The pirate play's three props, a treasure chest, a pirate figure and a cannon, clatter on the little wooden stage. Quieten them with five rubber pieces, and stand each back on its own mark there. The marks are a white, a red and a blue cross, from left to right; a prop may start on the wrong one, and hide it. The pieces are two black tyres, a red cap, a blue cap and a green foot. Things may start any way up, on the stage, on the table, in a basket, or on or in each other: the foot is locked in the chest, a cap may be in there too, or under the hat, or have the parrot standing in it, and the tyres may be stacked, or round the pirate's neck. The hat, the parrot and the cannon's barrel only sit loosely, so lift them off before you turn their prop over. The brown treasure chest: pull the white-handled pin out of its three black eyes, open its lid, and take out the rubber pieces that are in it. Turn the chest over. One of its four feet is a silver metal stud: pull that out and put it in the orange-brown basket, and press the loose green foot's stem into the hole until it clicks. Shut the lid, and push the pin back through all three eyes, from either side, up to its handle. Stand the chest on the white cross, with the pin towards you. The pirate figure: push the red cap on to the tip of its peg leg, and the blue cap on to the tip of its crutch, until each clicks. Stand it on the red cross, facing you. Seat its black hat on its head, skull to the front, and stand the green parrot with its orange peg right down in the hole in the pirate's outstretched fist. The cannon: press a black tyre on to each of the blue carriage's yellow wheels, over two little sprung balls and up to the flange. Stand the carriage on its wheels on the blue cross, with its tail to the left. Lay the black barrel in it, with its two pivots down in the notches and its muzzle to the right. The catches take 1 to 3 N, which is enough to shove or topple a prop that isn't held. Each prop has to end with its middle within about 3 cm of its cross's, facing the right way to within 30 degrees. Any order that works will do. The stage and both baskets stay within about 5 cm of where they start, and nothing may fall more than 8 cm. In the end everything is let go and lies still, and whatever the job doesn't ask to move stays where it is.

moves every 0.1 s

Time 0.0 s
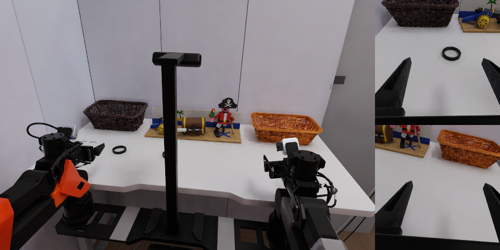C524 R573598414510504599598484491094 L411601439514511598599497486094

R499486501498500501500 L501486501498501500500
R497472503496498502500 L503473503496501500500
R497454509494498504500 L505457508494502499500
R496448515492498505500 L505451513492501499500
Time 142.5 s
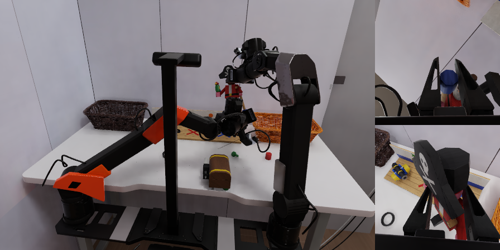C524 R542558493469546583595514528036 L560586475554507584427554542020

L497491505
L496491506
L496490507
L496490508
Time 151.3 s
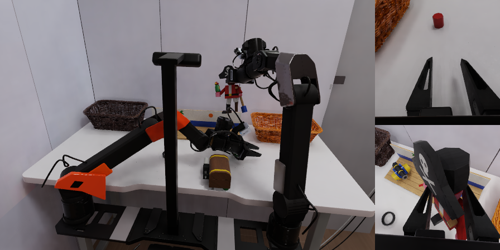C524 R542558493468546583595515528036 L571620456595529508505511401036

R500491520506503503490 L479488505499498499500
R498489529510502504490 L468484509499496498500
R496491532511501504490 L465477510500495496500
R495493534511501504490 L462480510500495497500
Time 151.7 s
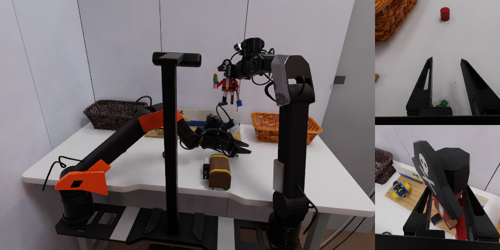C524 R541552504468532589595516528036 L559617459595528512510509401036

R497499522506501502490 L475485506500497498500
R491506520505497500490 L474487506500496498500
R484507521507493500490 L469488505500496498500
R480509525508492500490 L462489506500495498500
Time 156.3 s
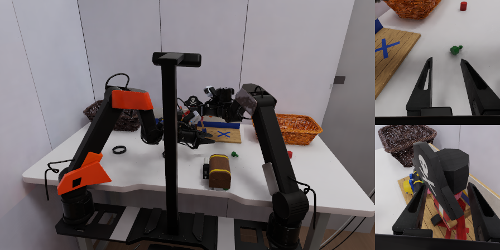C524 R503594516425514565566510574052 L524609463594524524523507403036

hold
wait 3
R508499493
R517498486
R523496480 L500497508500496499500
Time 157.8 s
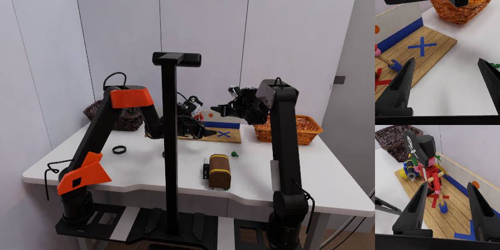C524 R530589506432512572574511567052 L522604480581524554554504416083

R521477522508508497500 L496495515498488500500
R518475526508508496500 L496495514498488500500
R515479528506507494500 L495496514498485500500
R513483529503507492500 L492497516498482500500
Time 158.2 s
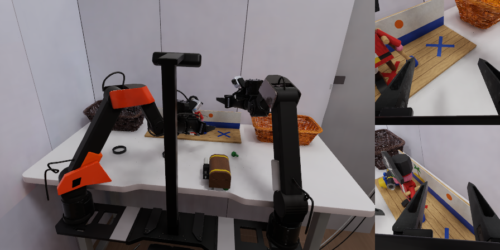C524 R537580515441510580580500560052 L520602487568525569570502429083

R506491519501504495500 L492499514498482500500
R502497508 L491501514497482500500
R501501502 L490504513497482499500
R501503501 L489506512498482499500
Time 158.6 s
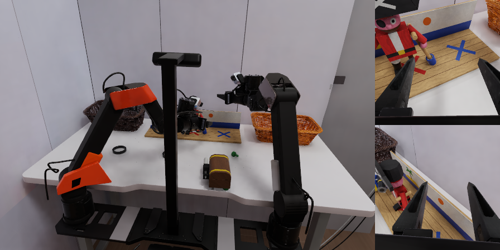C524 R538578518443511581581497558052 L515601493548527583587499450083

R501502501 L488507511498482499500
R501502501 L488508512498482499500
L488507514499483499500
L490507514500485498500
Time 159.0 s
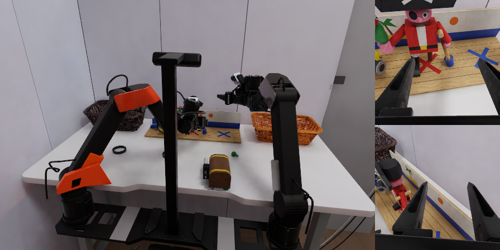C524 R538578518443511581582497558052 L509602498527527593596496473083

L492507511500488498500
L496507510500493500500
L499507510500497500500
L499506510500497500500
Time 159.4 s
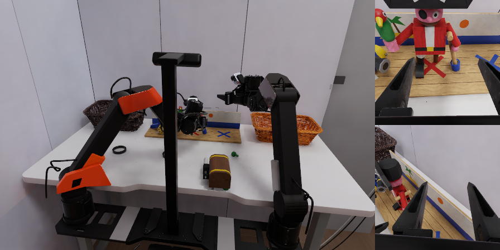C524 R538579518443511581582497558052 L508604501520526595598495481083

L498506510499497500500
L499505509
L498505509500498500500
L498505508500497500500
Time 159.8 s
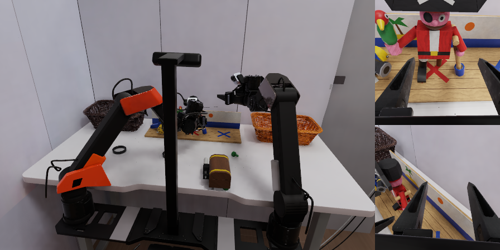C524 R538579518443511581582497558052 L507604504517526595599494484083

L500505505
L500504502
L500504501
L499503501
L499503501
L499503501
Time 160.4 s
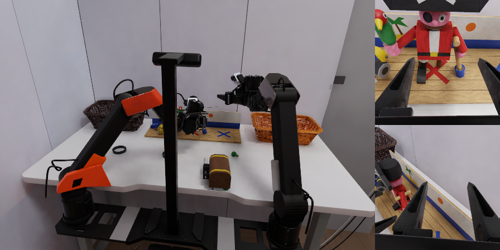C524 R538579518443511581582497558052 L508605505516526595599494485083

L500502501
hold
hold
hold
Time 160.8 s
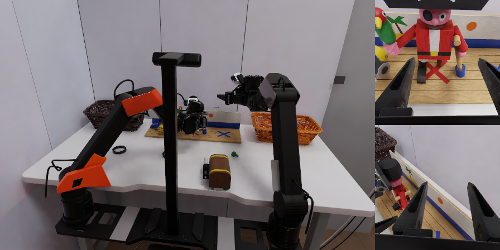C524 R538579518443511581582497558052 L508605505516526595599494485083

hold
L499503509
L499505516
L498506516500501501500
L501505512
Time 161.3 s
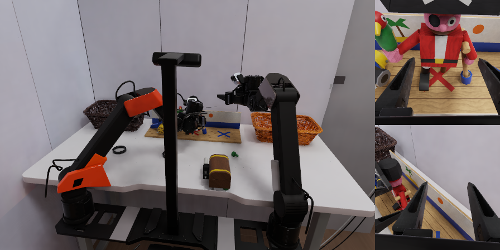C524 R538579518443511581582497558052 L507607510515526595599495486083

L502504510
L502502510
L502503508
L502502505
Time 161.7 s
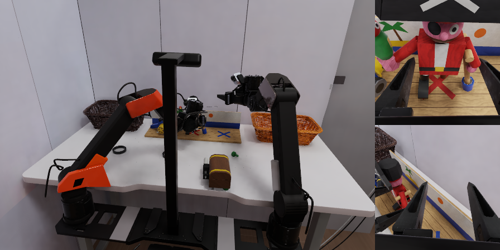C524 R538579518443511581582497558052 L507607514515526595599494486083

L502503505
L502503507
L502503508
L501502504499501500460
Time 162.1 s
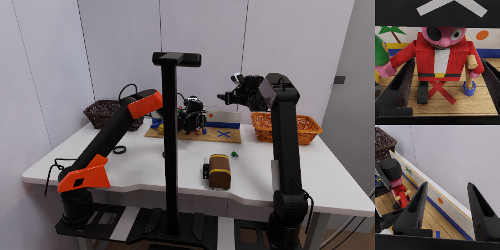C524 R538579518443511581582497558052 L508608516516526595599494485081

L501501501499501500460
L500501500500500501460
L499501500500500501460
L500501500500500501460
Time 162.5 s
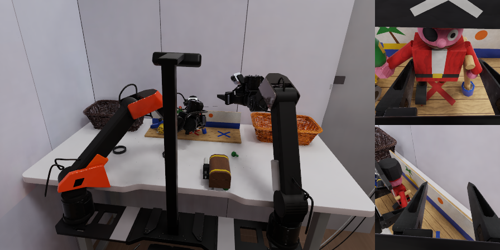C524 R538579518443511581582497558052 L508608516516526595599494485078

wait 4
R507502497498504501500 L500495500
R513505494496507502500 L500489501500500499490
R520507488494512502493 L499483501
R525503484493515503493 L499478500
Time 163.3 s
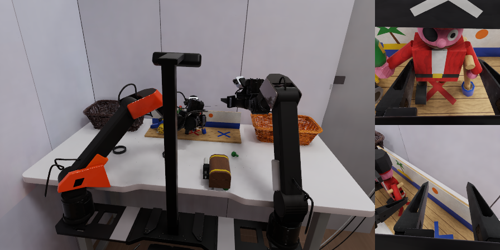C524 R544583517454517587588503547048 L508608516515529595599497485078

R525500480494516504495 L500479500
R525500478495517503500 L501481501502500497490
R523502477496518503500 L501485501502500497490
R521501476496518503500 L501487501502500497490
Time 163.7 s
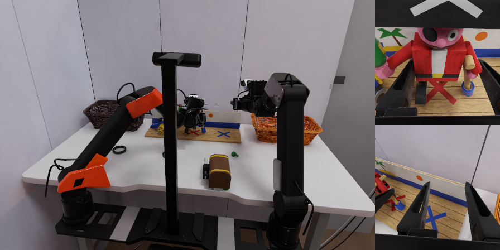C524 R555586510477523595597510521045 L508606516515529594599497485078

R520502475497518503500 L501487500502500497490
R518502474497517503500 L500487500502500497490
R518503474498517502500 L500489501502500497490
R519503474499517502500 L501493501
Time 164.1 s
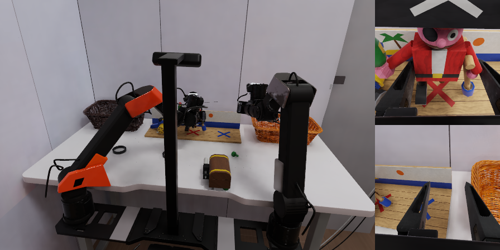C524 R564589501502527596599513494045 L508603516516527595599495485078

R519504474499517502500 L500498500
R520504475499518502500
R519505475499518502500
R519506475500518502500
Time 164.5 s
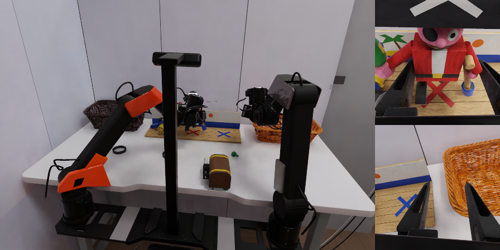C524 R573591491527529592593515467045 L508603516516527595599495485078

R520507476500518501500
R520508476500518500500
R520508477500518500500
R520509477500517499500
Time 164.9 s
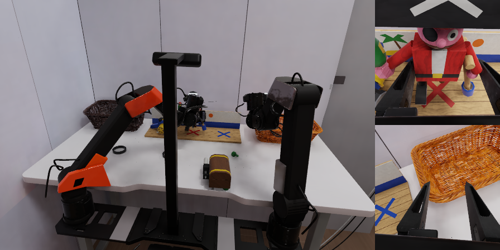C524 R582595482551529581581515443045 L508603516516527595599495485078

R521510478500517498500
R521512478499518498500
R521513479499518498500
R521515480499518497500
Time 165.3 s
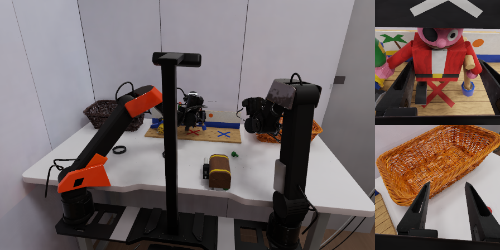C524 R591597473572526565564514424045 L508603516516527595599495485078

R521518480498518496500
R522520480497517495500
R520520482496515495500
R517519485496513495500
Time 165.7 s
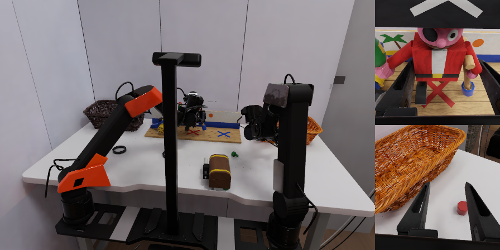C524 R599604465586522546546509411045 L508603516516527595599495485078

R513516489497510496500
R509513492498507498500
R506512495498504499500
R504511497499503499500
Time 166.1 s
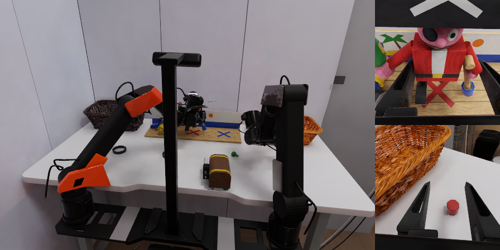C524 R602608463590521538538505408045 L508603516516527595599495485078

R504511497
R503510497499502499500
R503509497
R503509497499502499500
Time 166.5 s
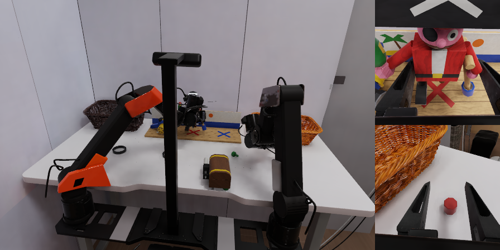C524 R603611462591520536535505407045 L508603516516527595599495485078

R503509497
R502507498
R501504498
R501502499
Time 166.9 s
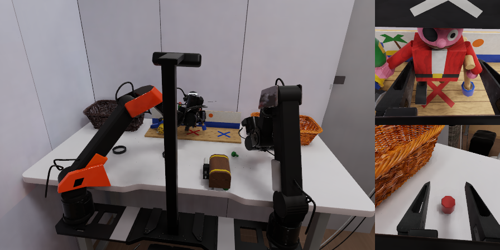C524 R604613461592519534534504406045 L508603516516527595599495485078

hold
hold
hold
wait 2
R501509499
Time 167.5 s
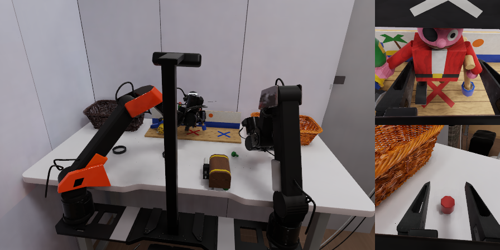C524 R604613461592519534534505406045 L508603516516527595599495485078

R502516498
R502519498
R501517499
R500514500
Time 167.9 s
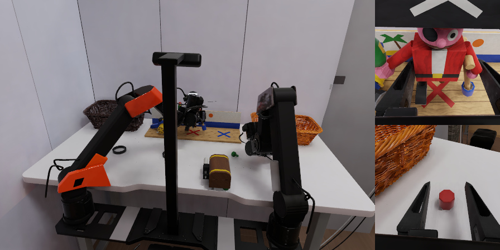C524 R605619461592519534534505406045 L508603516516527595599495485078

R500513499
R500511499
R500508500
R500508500
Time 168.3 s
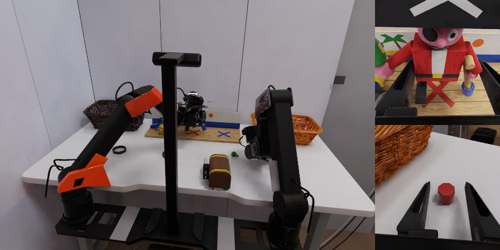C524 R605622460592519534534505406045 L508603516516527595599495485078

R500508500
R500509500
R500506500
R500503500499500500460
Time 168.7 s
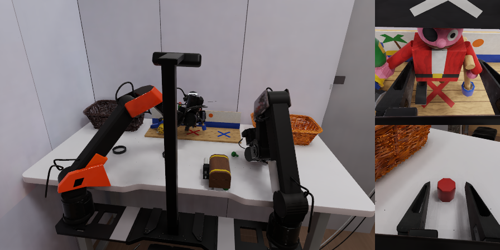C524 R605625460592519534534504406039 L508603516516527595599495485078

R500501501499500500460
R500500501500500500468
R500500500500500500478
R500500500500500500478
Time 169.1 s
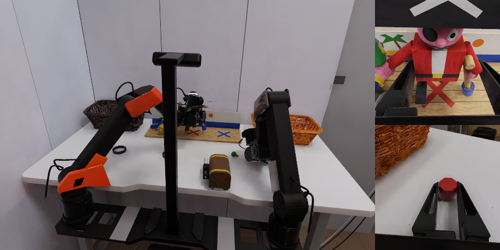C524 R605625460592519534534504406023 L508603516516527595599495485078

R500500501500500500478
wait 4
R500495500 L497492492498502501490
R500489500 L494484485496505502490
R500485500 L488476478494507502490
R500483501 L483471475494507501490
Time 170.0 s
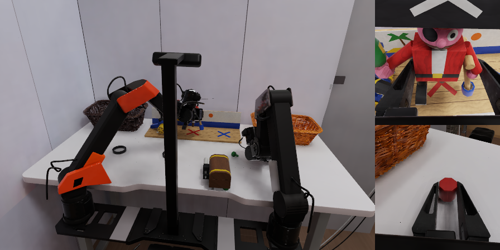C524 R605623460592520533534501406023 L504599511521534592598497479078

R499483501 L482472475494507501490
R496486504500498500490 L481473474495506501490
R493487507498495500490 L478476474495505501490
R491488508498494500490 L477478473495506500490
